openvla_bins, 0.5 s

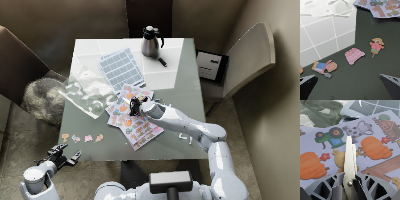R -112 29 1223, -53 -16 83, 66 -69 30, 16. L -413 261 1046, 29 -31 91, 92 36 -16, 78. Camera 1146, -1 -41 -91

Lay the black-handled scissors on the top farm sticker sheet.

127 126 126 130 127 129 106 128 128 128 128 128 128 255
